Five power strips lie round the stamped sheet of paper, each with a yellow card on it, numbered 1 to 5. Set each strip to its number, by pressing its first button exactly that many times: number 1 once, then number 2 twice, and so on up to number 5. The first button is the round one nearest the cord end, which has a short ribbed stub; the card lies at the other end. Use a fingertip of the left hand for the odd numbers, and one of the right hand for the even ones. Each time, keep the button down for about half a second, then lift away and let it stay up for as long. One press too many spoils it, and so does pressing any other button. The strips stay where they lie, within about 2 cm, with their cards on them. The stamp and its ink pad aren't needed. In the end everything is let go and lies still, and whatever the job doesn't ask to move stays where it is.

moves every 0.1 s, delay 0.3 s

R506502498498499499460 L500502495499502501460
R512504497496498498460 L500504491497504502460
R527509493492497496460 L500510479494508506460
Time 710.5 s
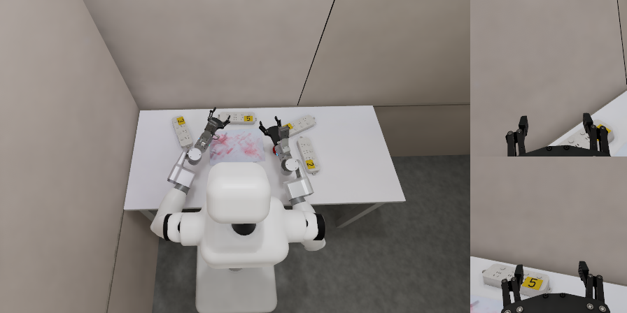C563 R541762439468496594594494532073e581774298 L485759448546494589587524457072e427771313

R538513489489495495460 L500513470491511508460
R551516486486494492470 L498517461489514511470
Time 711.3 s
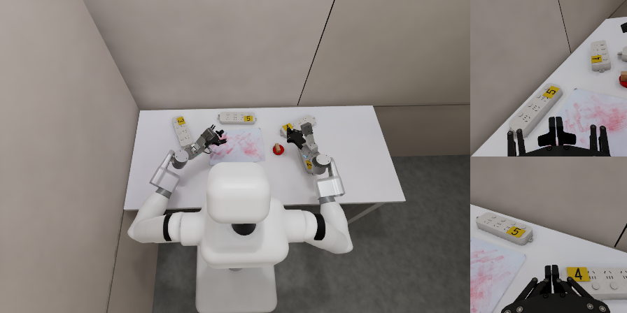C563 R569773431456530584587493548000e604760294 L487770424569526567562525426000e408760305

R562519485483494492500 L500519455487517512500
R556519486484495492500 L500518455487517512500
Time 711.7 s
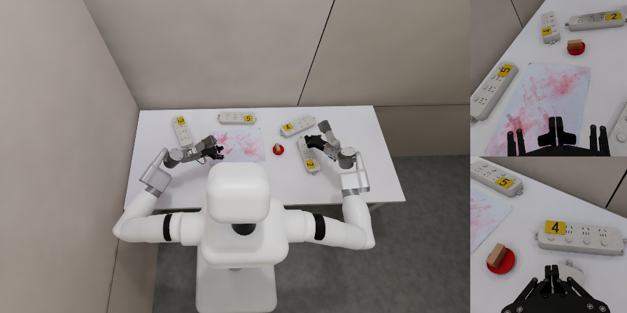C563 R593782424452555569581496559000e618745297 L487778405576549541538518409000e398750305

R523506497495499497500 L499514466490514510500
R509502498 L500510476493509507500
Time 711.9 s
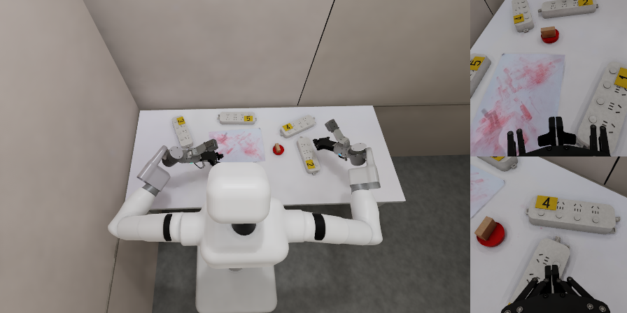C563 R603786421453565560578498563000e621739300 L487782395576559526525511404000e396747307

R504501499 L500506486496506504500
L500503493499503502500
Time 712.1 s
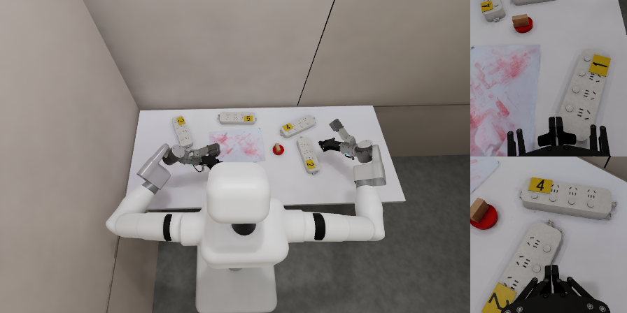C563 R609788420454570555576499565000e622736303 L487786387574566513513504401000e395744309

hold
hold
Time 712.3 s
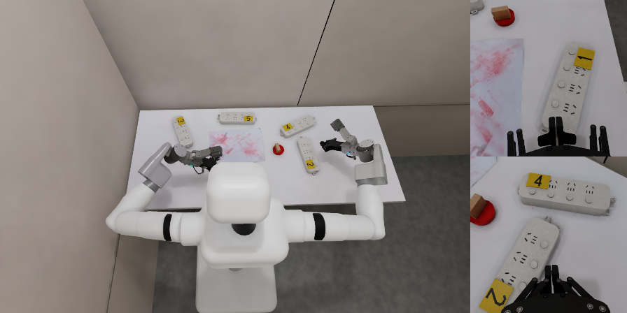C563 R611788420454570554576500565000e622736304 L487787383572570506507500400000e395744310

hold
hold
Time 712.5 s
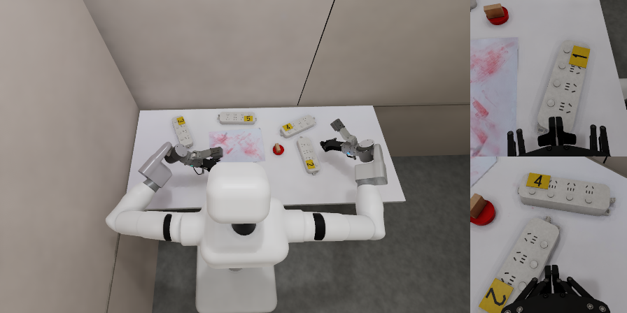C563 R611788420454570554576500565000e622736304 L487788382571570504506500400000e395743311

L511507501
L523513503
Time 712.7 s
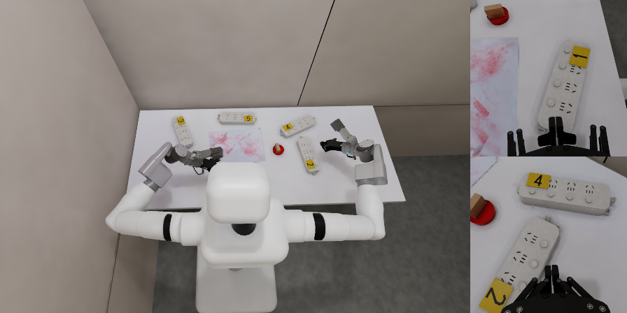C563 R611788420454570554576500565000e622736304 L487788382571570504506500400000e395743311

L528520503
L526524504
L516523503
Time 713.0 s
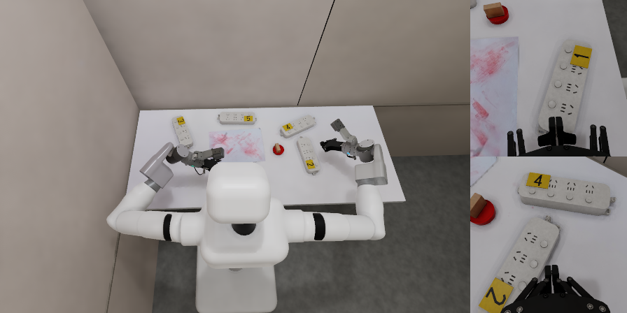C563 R611788420454570554576500565000e622736304 L489790382570571505506501400000e396745312

L508518501
L502515501
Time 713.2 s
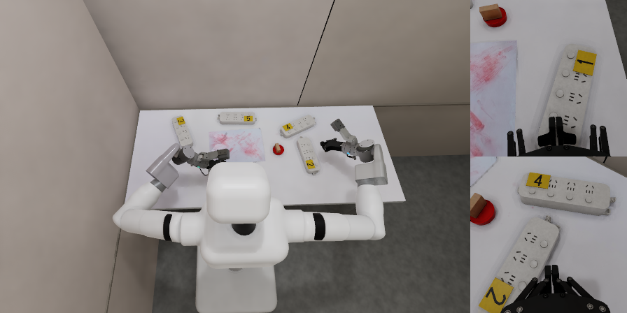C563 R611788420454570554576500565000e622736304 L495794383571571505506501400000e399749314

L501514499
L500513499
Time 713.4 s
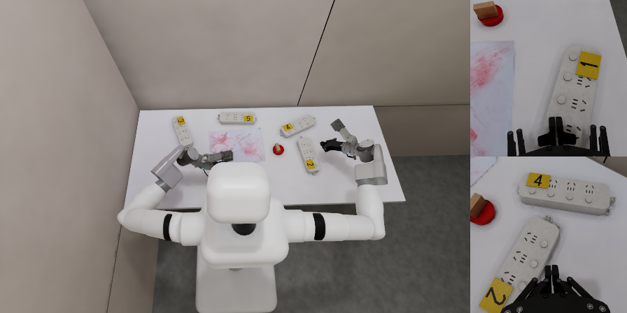C563 R611788420454570554576500565000e622736304 L498797383571571504505500400000e401751315

L499512500
L499508500
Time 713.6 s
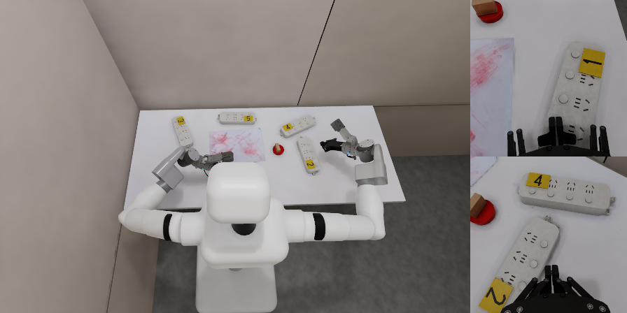C563 R611788420454570554576500565000e622736304 L498801384571571504506501400000e402752315

L499504499
L499504499
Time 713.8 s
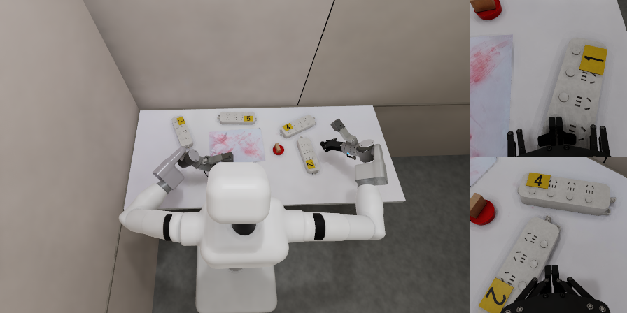C563 R611788420454570554576500565000e622736304 L498803384571571504505501400000e403752315

L499504499
L499495499
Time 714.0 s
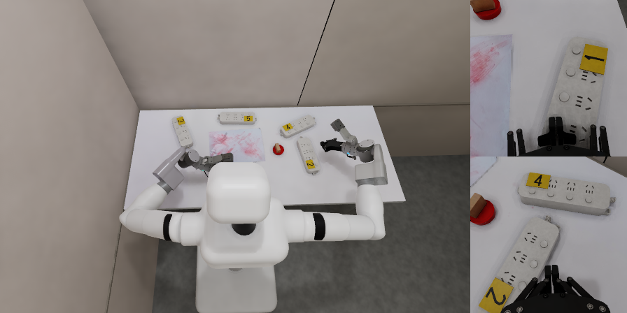C563 R611788420454570554576500565000e622736304 L498803384571570504505501400000e403753315

L500487499
L500489500
L501493503
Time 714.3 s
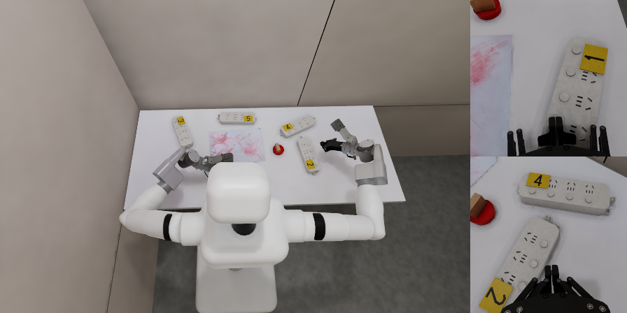C563 R611788420454570554576500565000e622736304 L498803384571570504505501400000e403752315

L500498501
L500498501
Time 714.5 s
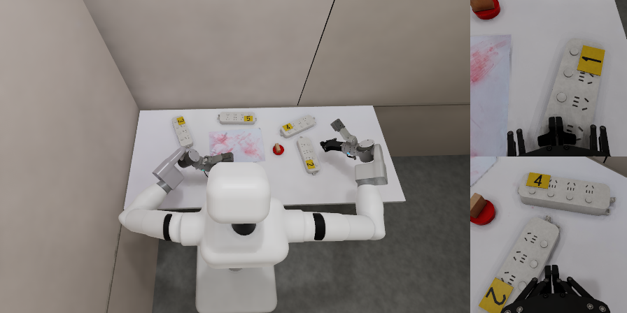C563 R611788420454570554576500565000e622736304 L498802383571571504506500400000e402752315

hold
hold
